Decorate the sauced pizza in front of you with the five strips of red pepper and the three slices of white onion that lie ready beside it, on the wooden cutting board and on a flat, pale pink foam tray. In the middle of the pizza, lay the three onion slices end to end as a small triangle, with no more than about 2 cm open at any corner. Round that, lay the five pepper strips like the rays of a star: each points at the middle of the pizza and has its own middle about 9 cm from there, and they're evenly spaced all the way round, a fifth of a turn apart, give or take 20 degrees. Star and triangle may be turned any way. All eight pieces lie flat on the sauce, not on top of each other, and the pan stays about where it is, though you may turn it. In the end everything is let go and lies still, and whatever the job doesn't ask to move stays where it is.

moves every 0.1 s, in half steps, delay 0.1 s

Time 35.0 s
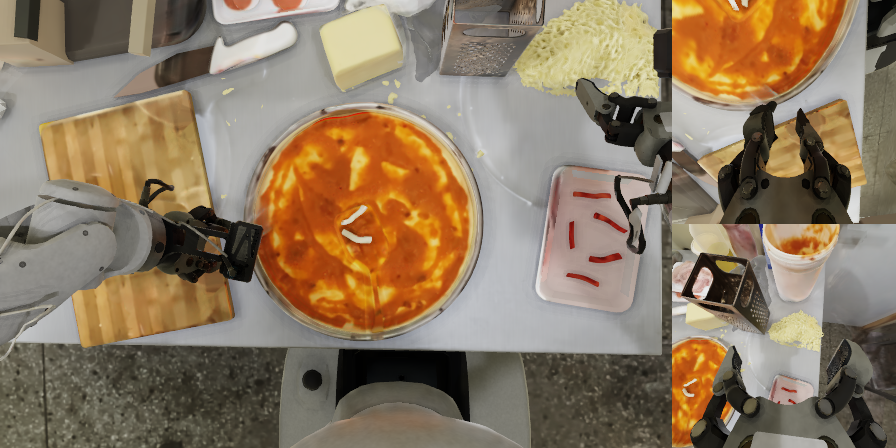C597 R563652293488556582599503512121e608664189 L437694238540591488471500404025e383578201

L437500488500526498500
L435500487500528498500
L462500495500516498500
L466500496498510500500e520472519
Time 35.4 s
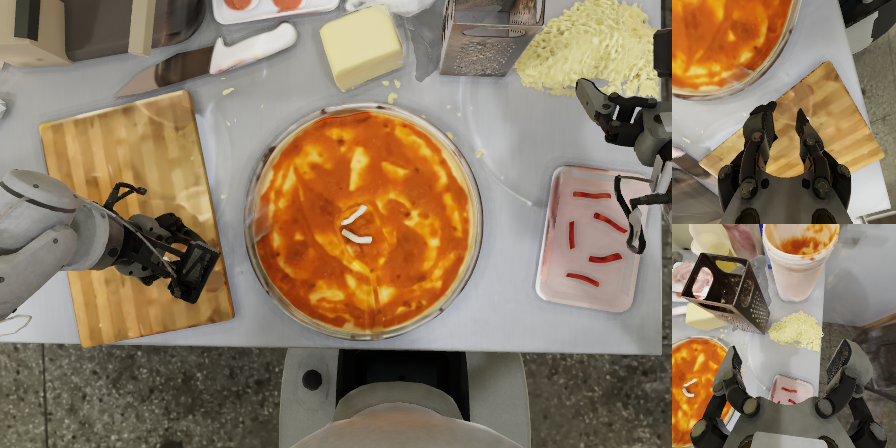C597 R563652293488556582599503512121e608664189 L426694236539590481455501411025e381578197

L465498489498516500500e525464523
L455500490499516504500
L474500495500510500500
L480502497500508500500
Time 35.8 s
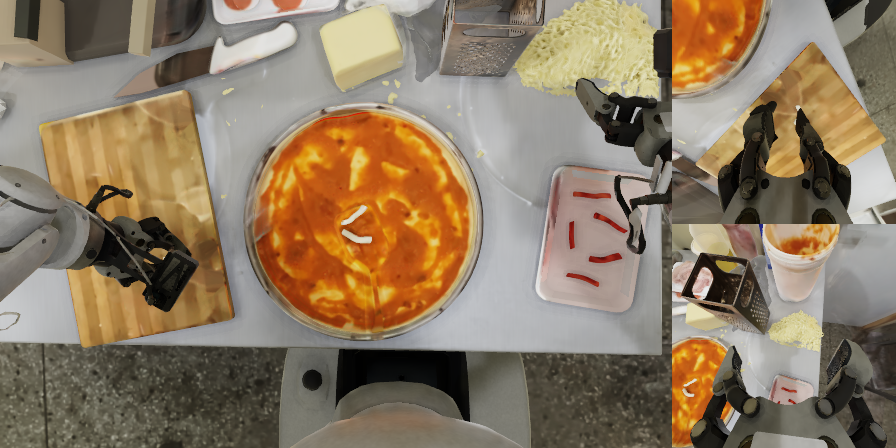C597 R563652293488556582599503512121e608664189 L420694234537590477446501416025e383575199

L480502497500508500500e513488512
L480502495500506500500e513488512
L481502493498506502500
L486502496498506500500
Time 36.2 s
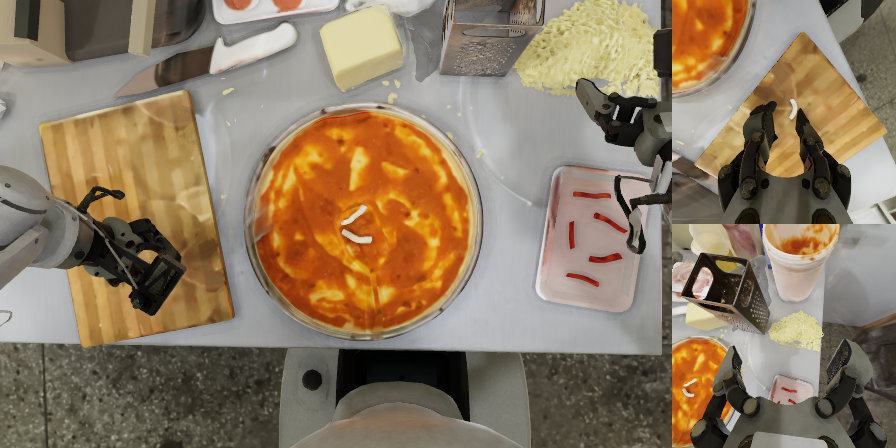C597 R563652293488556582599503512121e608664189 L416694233536590474441501419025e385574201

L488502498
L488502496500504500500
L486502496500506500500
L492500499
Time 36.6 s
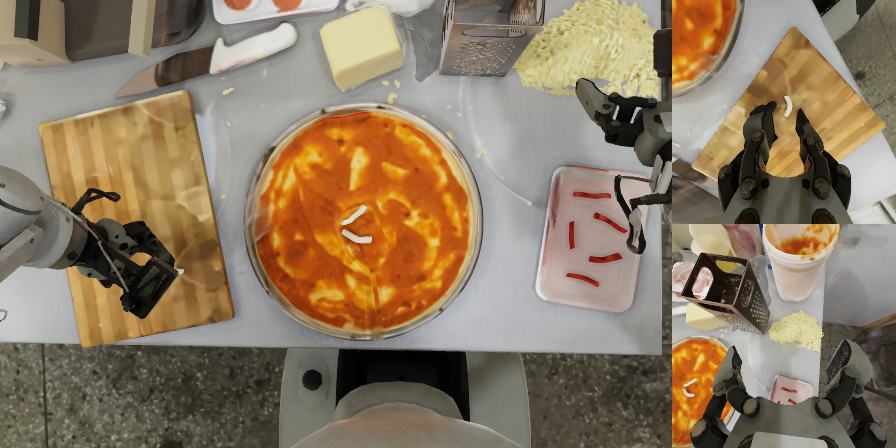C597 R563652293488556582599503512121e608664189 L414695233536589473438501421025e385574201

hold
hold
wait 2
L502512498
L503526496
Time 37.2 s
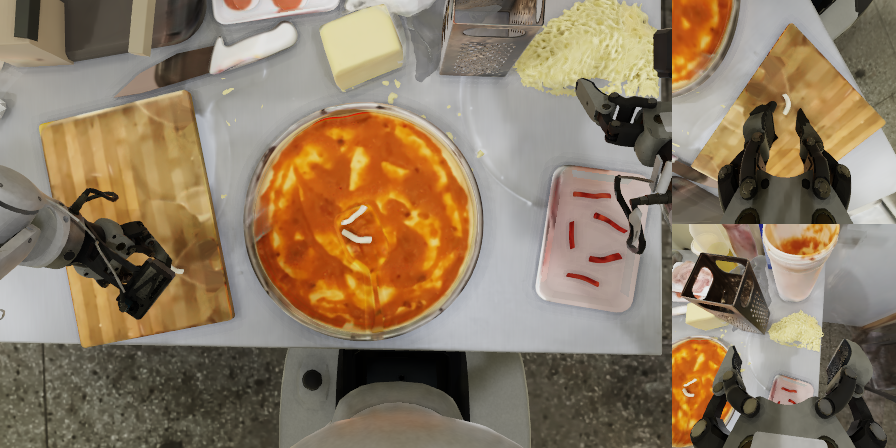C597 R563652293488556582599503512121e608664189 L413695233536589473438501421025e385574202

L504528497500502500500
L504524497
L504520499
L502512498
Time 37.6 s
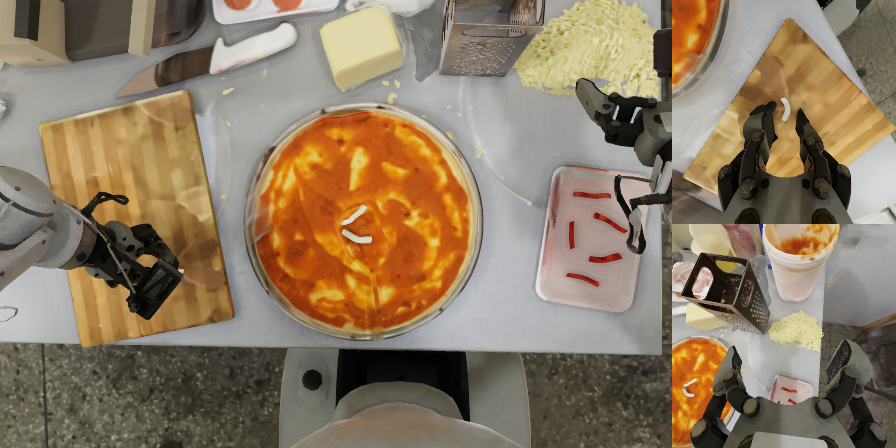C597 R563652293488556582599503512121e608664189 L414701232535589472437500422025e385577204

L502508500
L502510502
L502512502
L502510502
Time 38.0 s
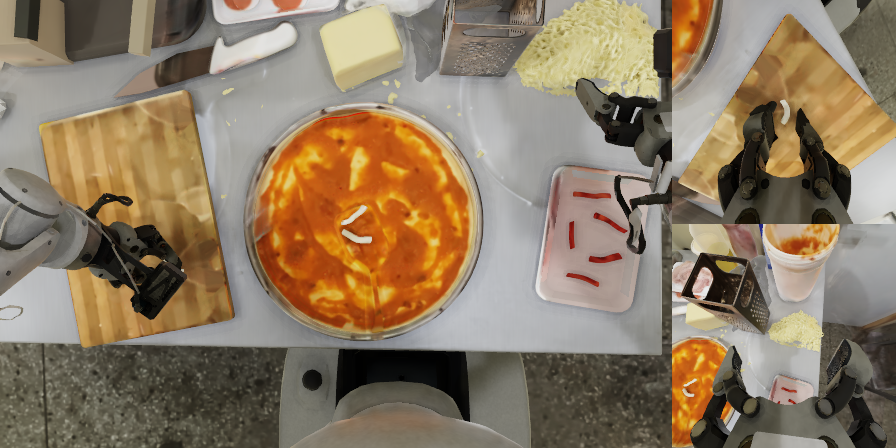C597 R563652293488556582599503512121e608664189 L414703231535589472437500422025e385578205

L502508502
L500510502
L500506502502500500475
L502502502502500500475
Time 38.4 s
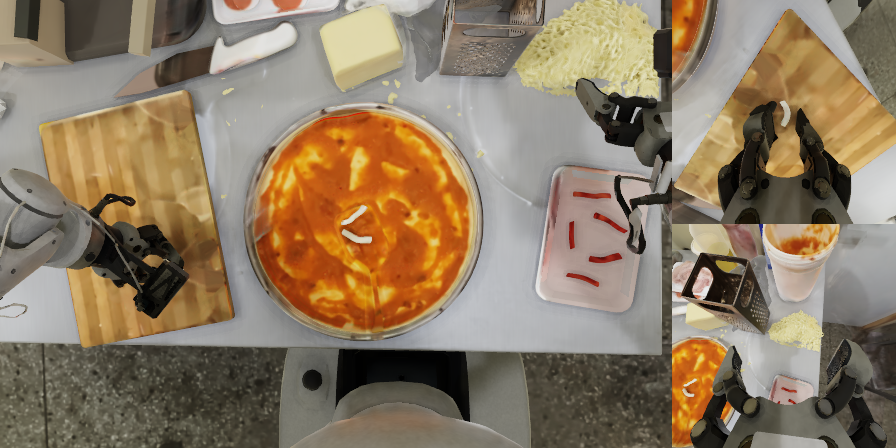C597 R563652293488556582599503512121e608664189 L414704232535590472437500422013e385579206

L504500501500500498487
L502500500500500498489
L500500500500500500489
L500500502500500500489
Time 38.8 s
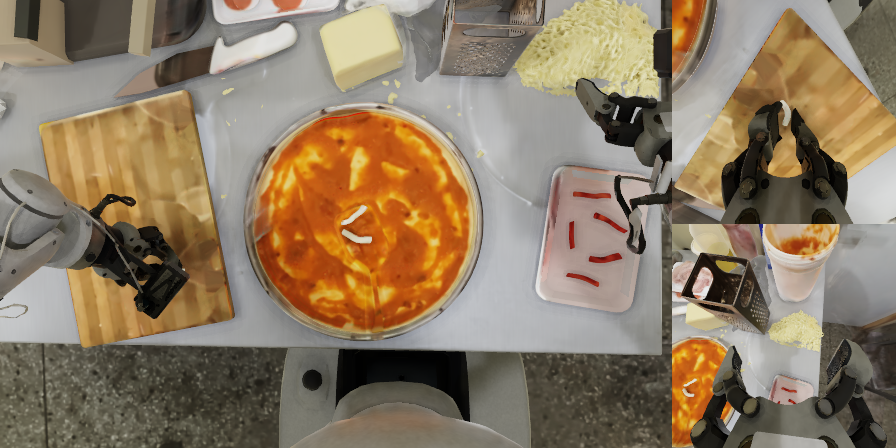C597 R563652293488556582599503512121e608664189 L414704232535589472437501422012e385579206

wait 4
L504482501
L506464501500502500490
L526456505500510500490
L541458509500514500490
L559468514502518500490
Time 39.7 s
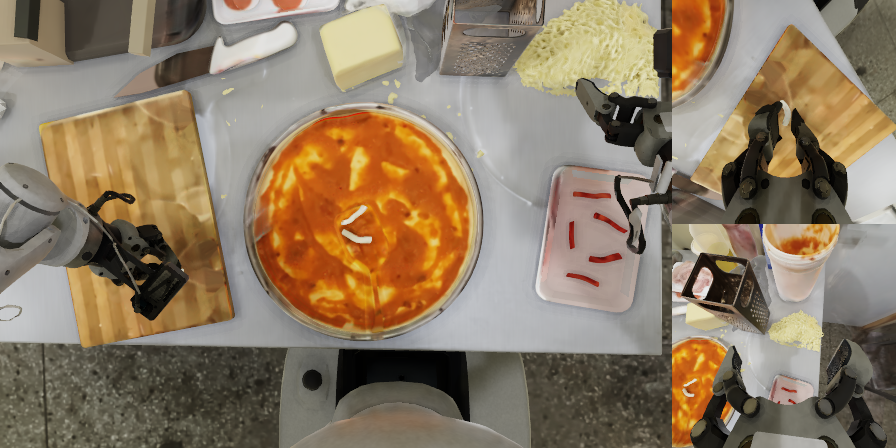C597 R563652293488556582599503512121e608664189 L419697233534589470433500426012e387575206

L563482514502518500490
L567492511500518498490
L567498511498520500490
L567500511498520500490
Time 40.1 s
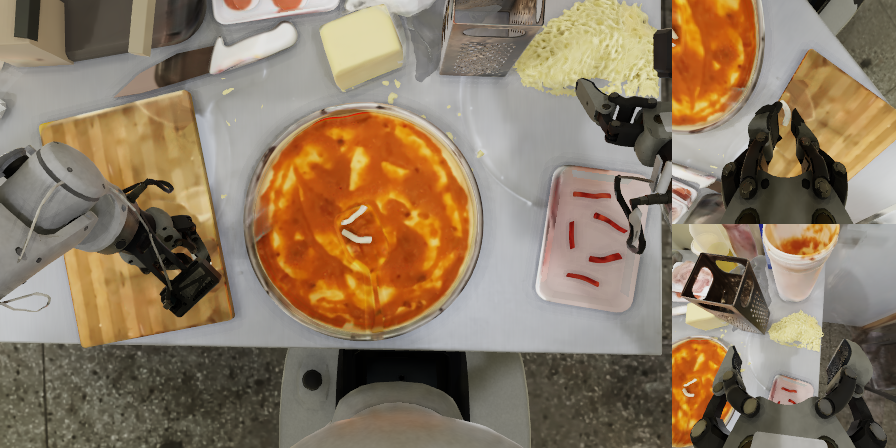C597 R563652293488556582599503512121e608664189 L432694236530590467424501435012e392573212

L567500513500520500490
L565502513500520500490
L565502513500522500490
L563502514500522502490
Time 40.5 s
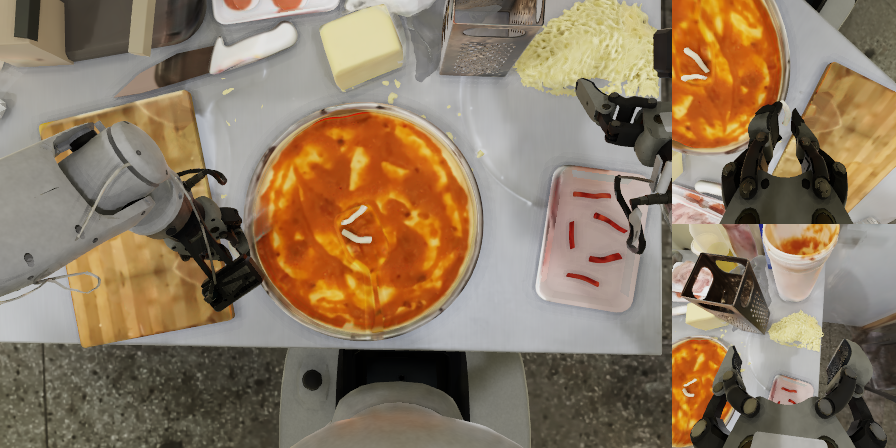C597 R563652293488556582599503512121e608664189 L444694239525590463417501445012e400574221

L565500515500522500490
L567500513500520500490
L567500513500520500490
L567502515500522500490
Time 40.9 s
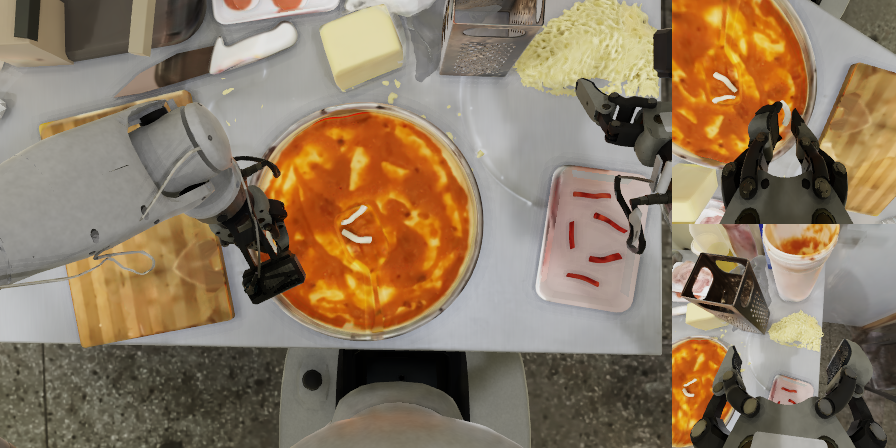C597 R563652293488556582599503512121e608664189 L459694242519590460408501460012e413575230

L565502515500520500490
L565502515500520500490
L565500515500520500490
L565502515500520500490
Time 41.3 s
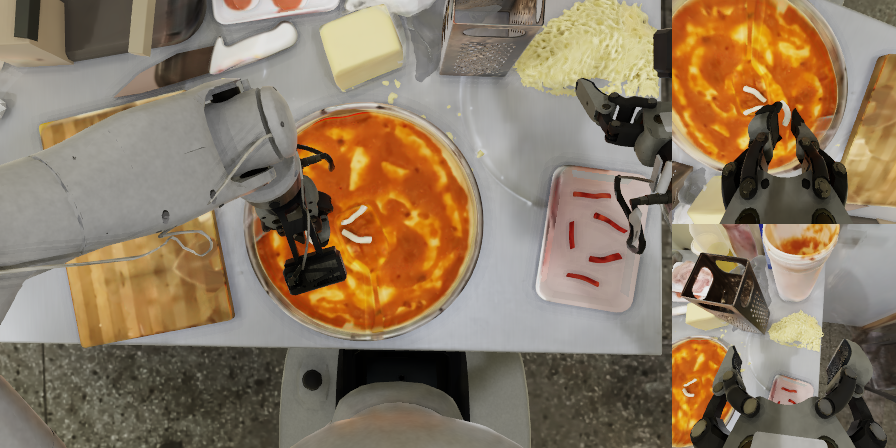C597 R563652293488556582599503512121e608664189 L473694245513590457404501473012e425577236

L565502515500520500490
L539502509500512502490e551504511
L533506506500508502490e545504508
L533508508500508500490
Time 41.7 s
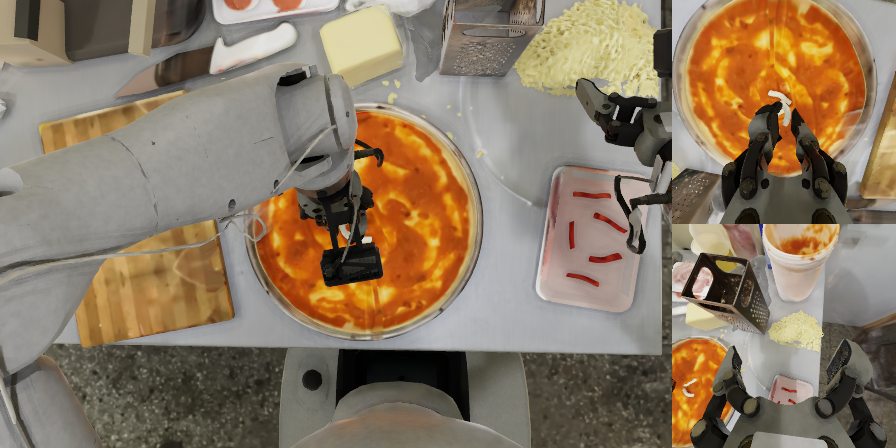C597 R563652293488556582599503512121e608664189 L482695248508589456401500483011e436579239

L537506507500510500490
L526504505500508500490
L516510504
L510516503500504500490
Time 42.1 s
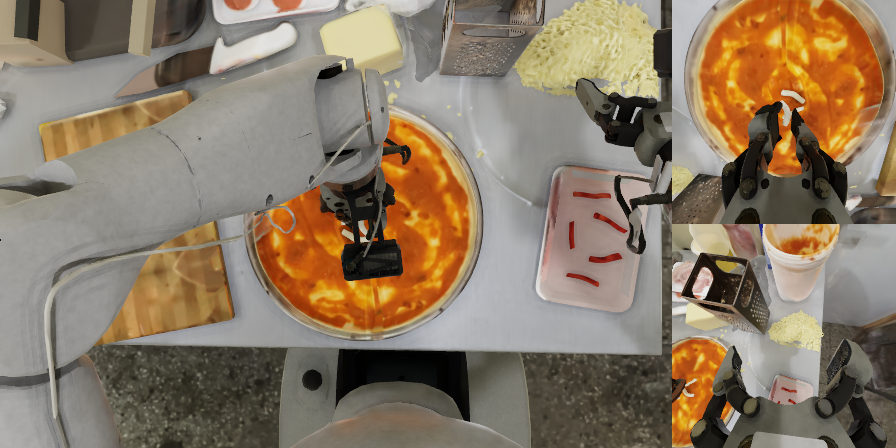C597 R563652293488556582599503512121e608664189 L488696249506589456401501488011e441581240

L510516501500506500490e524508503
L510514499e522506501
L506512501500504502490
L506512503
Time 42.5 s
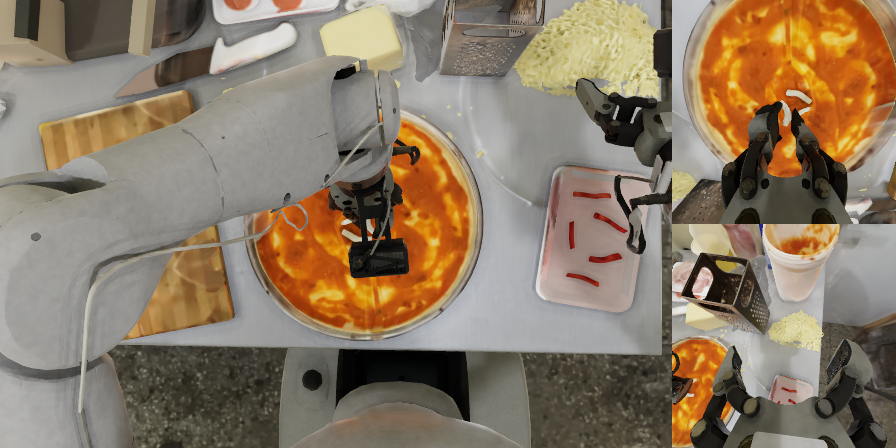C597 R563652293488556582599503512121e608664189 L490699249505589455400501491011e445583241

L506512503500504500490
L504512501
L502508498
hold
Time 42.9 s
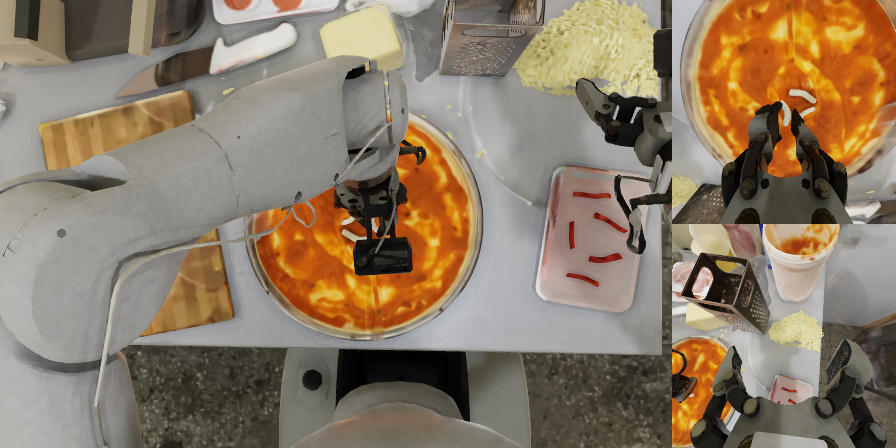C597 R563652293488556582599503512121e608664189 L491700249504589455400501492011e447585241

hold
hold
L498510500
L498516500502502500490
L498512498
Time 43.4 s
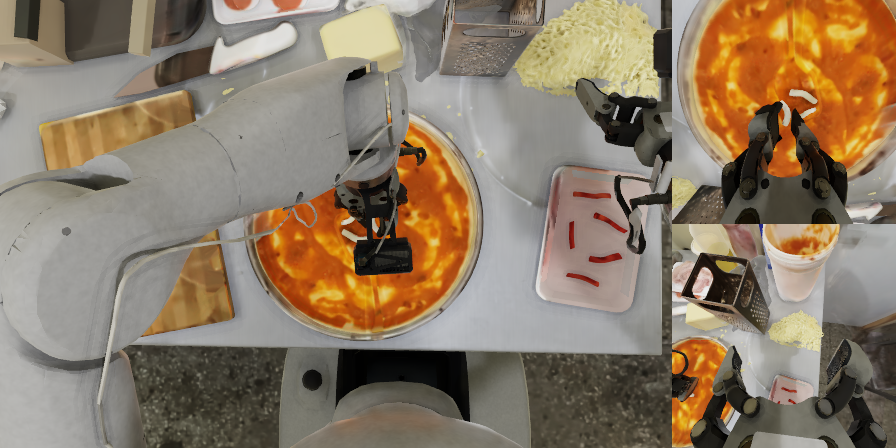C597 R563652293488556582599503512121e608664189 L491702250504590456400501493011e447585242

L498510498
L499512496
L498514498
L498512500
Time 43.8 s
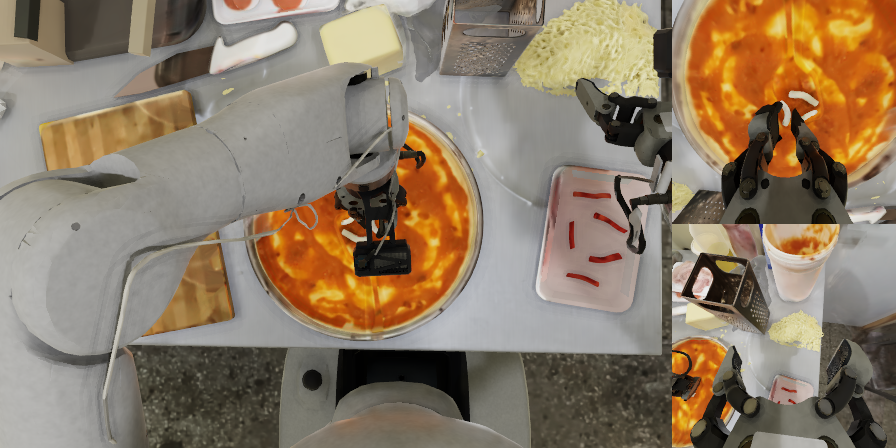C597 R563652293488556582599503512121e608664189 L491704249504590456400501493011e447587242

L498512500
L498508500
L500506500
L500502500500502500514
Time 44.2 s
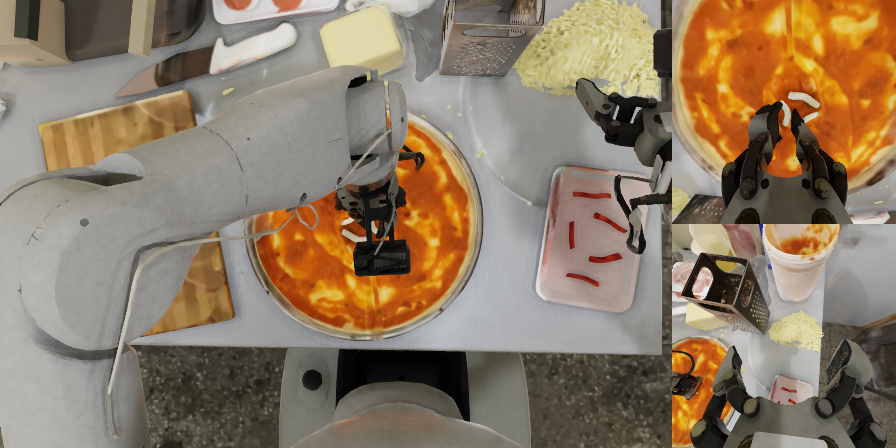C597 R563652293488556582599503512121e608664189 L491706249504590456400501493011e447588242

L500500500500502500510
L500500500500500500507
hold
hold
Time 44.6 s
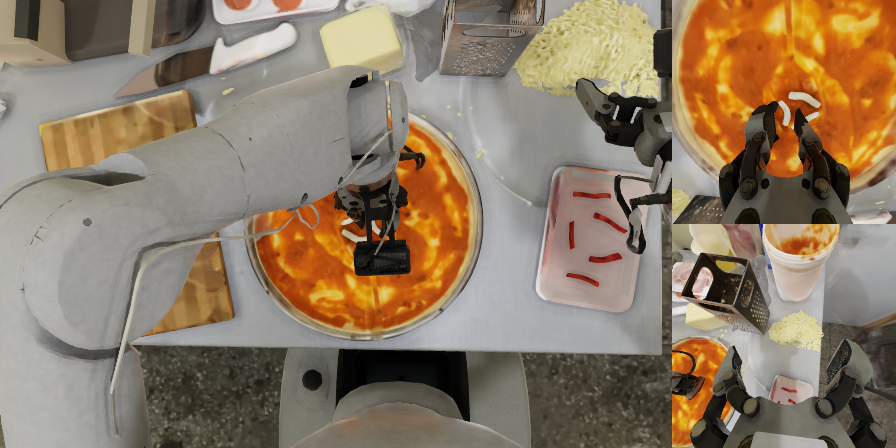C597 R563652293488556582599503512121e608664188 L491706249504590456400501494021e447588242

hold
R501510490496494499481 L494488499
R505520480492488499481 L490478499
R512534467486480496469e548468460 L472462500500490500500
R516544456483474494478e561454452 L456452500500482500500
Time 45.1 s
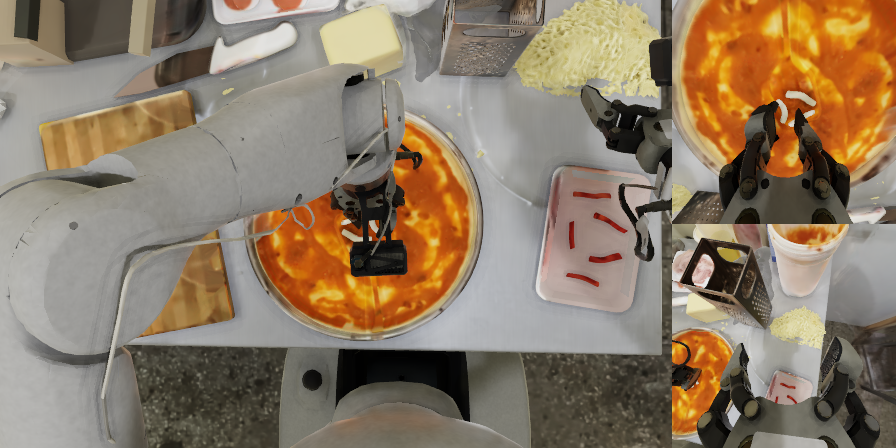C597 R561656289479560577597505523095e610663185 L488702249505590456400501491021e445585241

R522530473491488493488 L467468502500488500500
R517526480493492495479 L466470500500488500500
R508528473491484495481e533464476 L454460496500482500500
R512534471487482494488e542454473 L443452501500476500500
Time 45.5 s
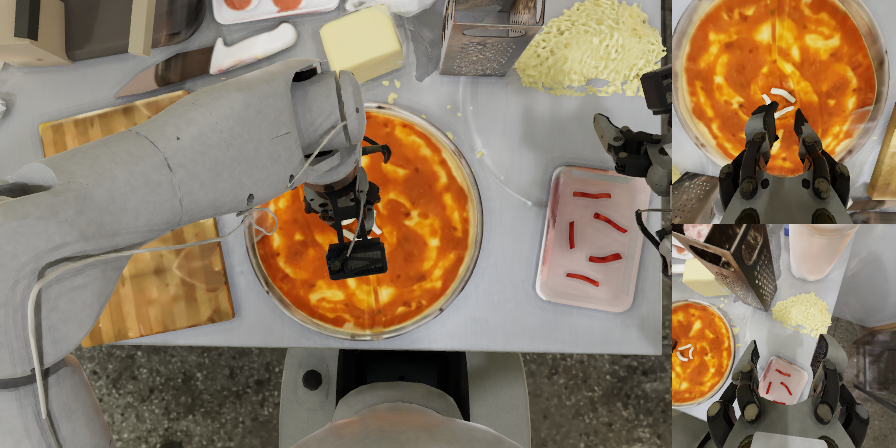C597 R563662283472566570594504534066e617657179 L480694249510590457402501480021e436578239

R516524482491490493500 L466470500500486500500
R515522482493492495481 L464472499500486500500
R508528473491484495481 L450464495500482500500
R512534469489482492489e529458480 L439456500500478500500
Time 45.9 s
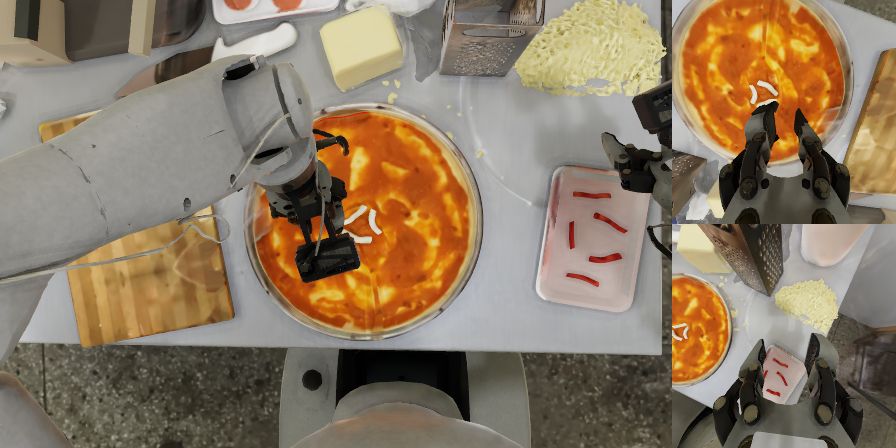C597 R564668278468572562590502544048e623651175 L470687249515590458405501468021e426572234

R511522481493490495500e530456486 L464472499500486500500
R515522482493490493481 L464472499500486500500
R510528473491484493481 L450464495500482500500e468466464
R512534469489484492488 L441458500500478500500e464462455
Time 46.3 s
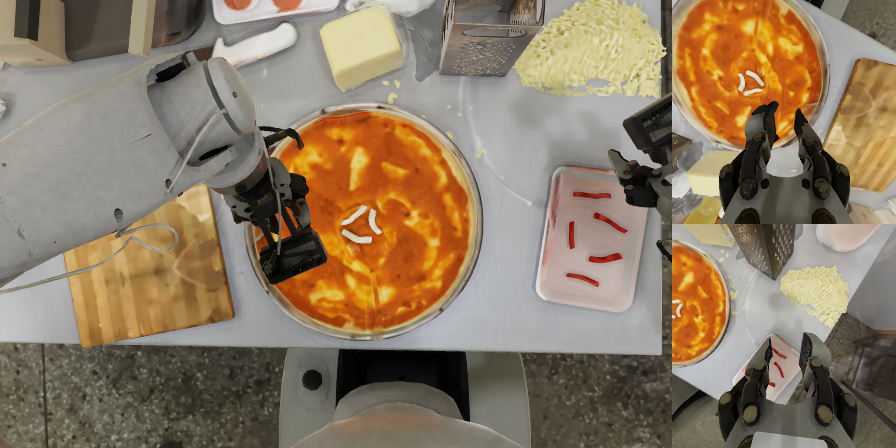C597 R565673273465577554585501553029e626645172 L461681249520590460410501456021e418566228

R509522481493490495500e517470492 L462472499500486500500
R509522481493490495500e519464494 L464474499500486500500
R512528473491484491500 L450466495500482500500
R512534469489482490500 L439460500502478500500
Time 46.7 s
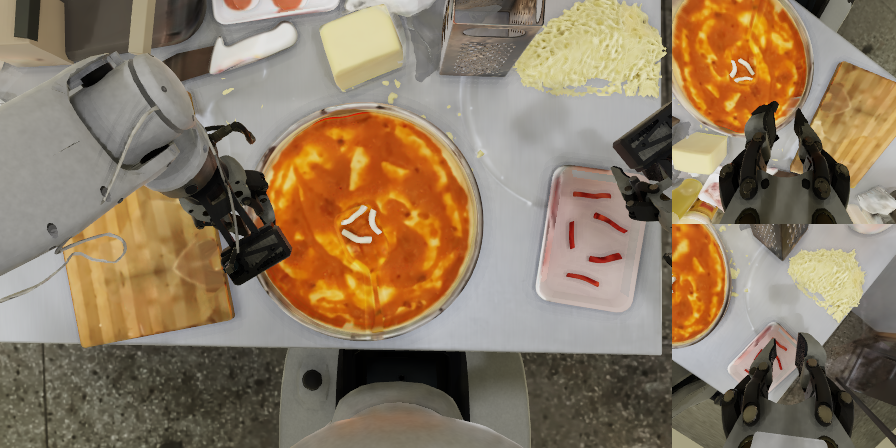C597 R566678268463581546579501561027e629641170 L451674248525590463416501445021e412561220

R509522481493490495500 L464474499500486500500e490478468
R509522479495490493500 L464474499500486500500e496476471
R510528473493484491500e513470496 L448464499500482500500
R510532467489482490500e516464500 L439458500500478500500
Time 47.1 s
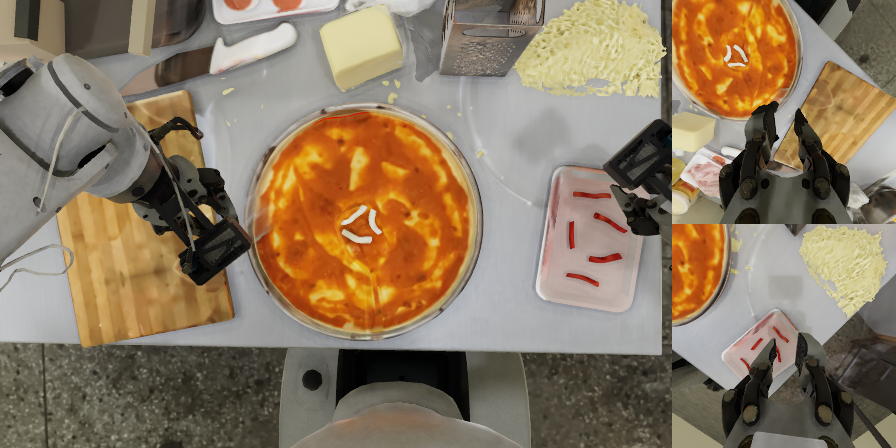C597 R567683263463585538572501569027e630638169 L441668248529589466424501436021e408557213

R511522479493490493500 L462476501500486500500
R509522481495490493500 L461476503502486500500
R510528473493484491500 L450466499502480500500e499478464
R512534467491482489500 L439460502502478500500e501474460
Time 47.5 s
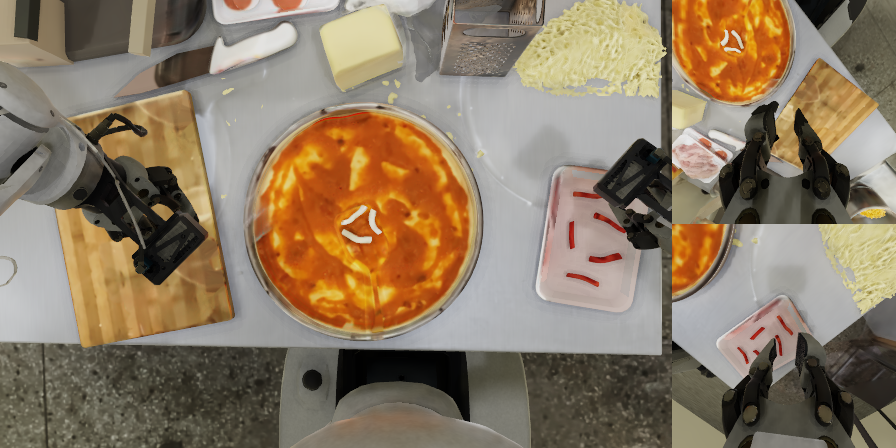C597 R568688258464588530565500576027e632634169 L432662248534589470432501426021e404554205

R509522479495490493500e510474503 L459474503500486502500
R507522479495490493500e509474505 L459474503502486500500
R512528473493484489500 L448466499500482500500
R510534467491482489500 L437460502502478500500e504484470
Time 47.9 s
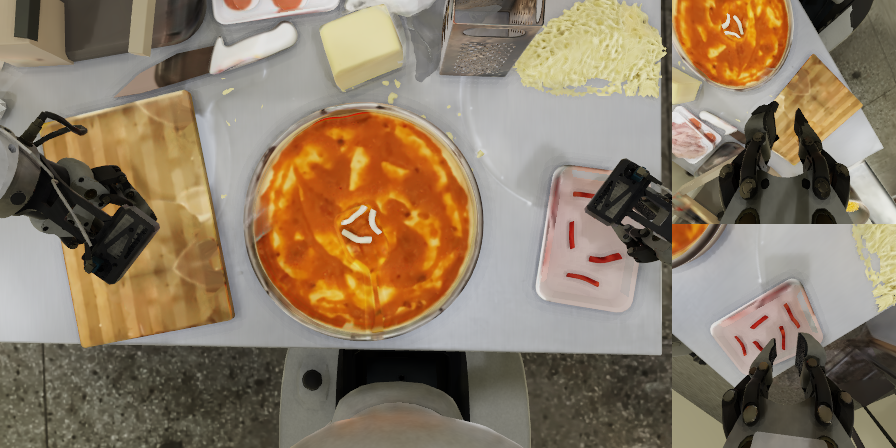C597 R569694253467591523557499582027e633630170 L422655248537589474442500419021e404551200

R507522479495488493500 L461476503502486500500e514484486
R503508492 L459476503500486502500
L454470500500482500500
L449470501502482502500
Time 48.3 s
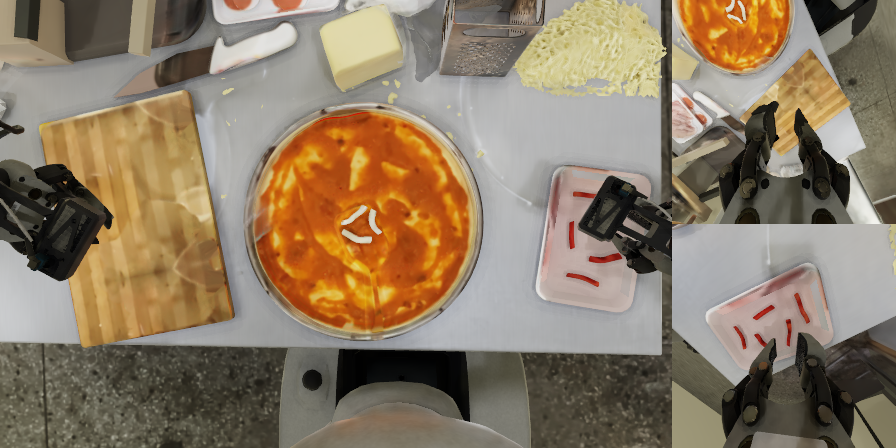C597 R570697250469593520553500585027e633629170 L414650248539589478450501413021e405549196

L460474501500486500500
L476484501500492500500
L480490501502492500500e514492502
L480488499500492500500e516492504
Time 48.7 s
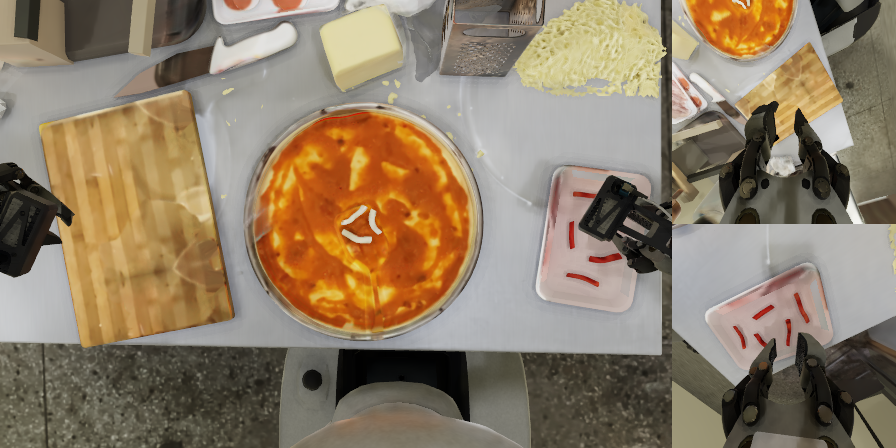C597 R570697250469593520552500585027e633629170 L407646248541589482458501409021e404548193

L478488499500494502500
L484492500500496500500
Re503490504 L488492500500496500500
Re503490504 L488494500500496500500
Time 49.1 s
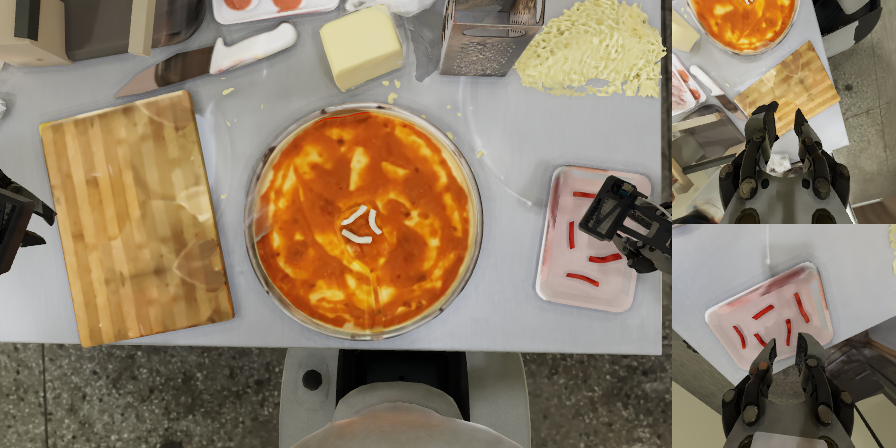C597 R570697250468593520552500585027e633628170 L403643248542590484462501407021e406547194

L488494500500496500500
L488494500
L490492499500496500500e510496503
L494496499e510496503
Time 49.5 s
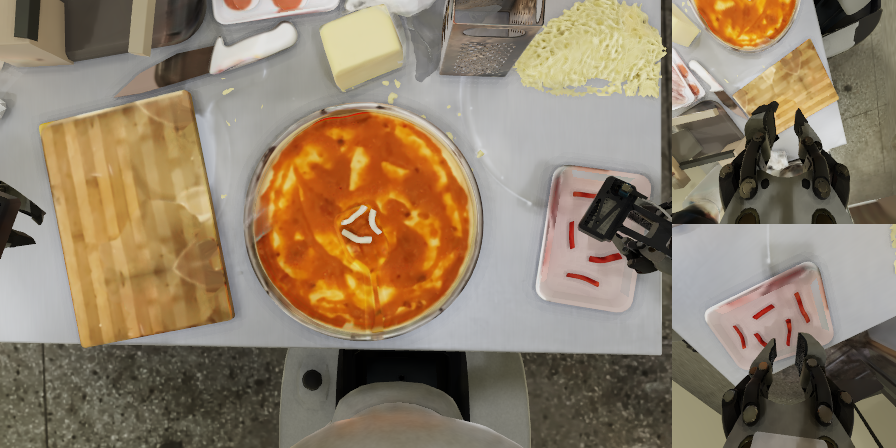C597 R570697250469593520552500585027e634628171 L401642248542589485465501406021e406547193

hold
hold
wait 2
R502506500
R502510500
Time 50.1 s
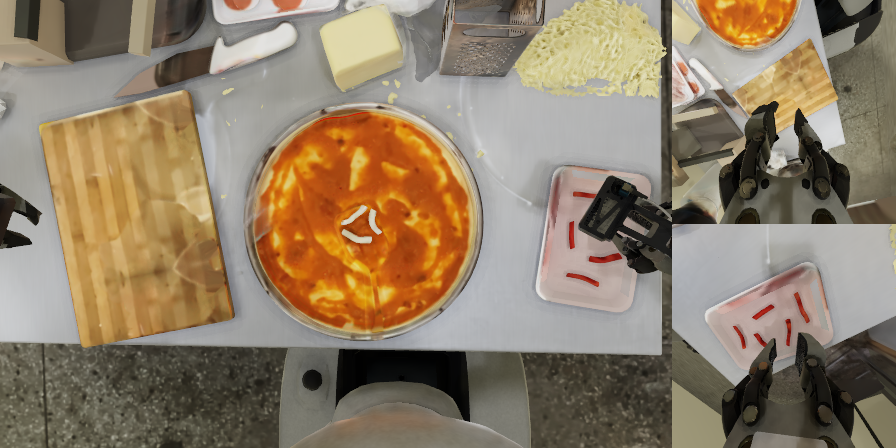C597 R570697250469593520553500585027e634627171 L401642247542590485465501406021e407546194

R502514498500502498500
R502514500
R500508500
R502508500
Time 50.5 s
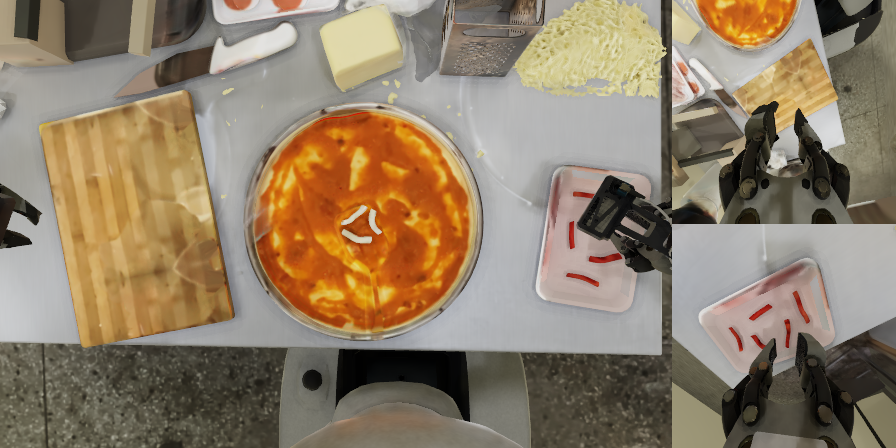C597 R571699250470593520553499585027e634628171 L401642247542590485465501406021e407546194

R502510502500502500500
R502512500
R504512501
R502508500
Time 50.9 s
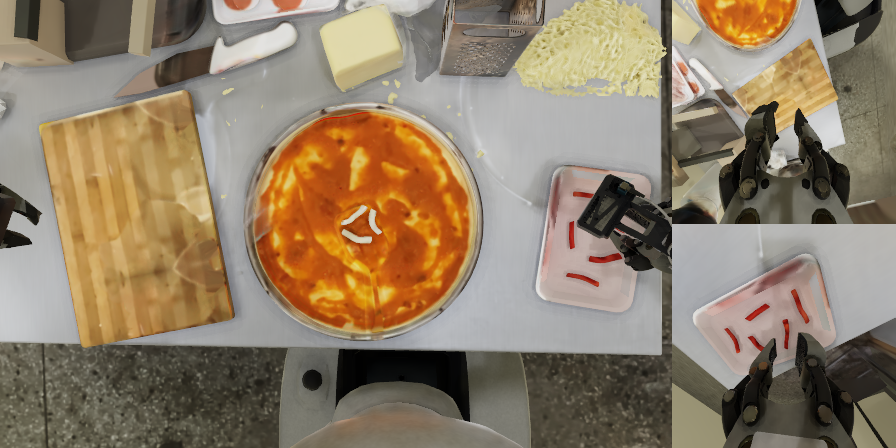C597 R572701251470593521554499584027e634628171 L401642247542590485465501406021e407546194

R498510498
R498512500
R498514500
R500512500
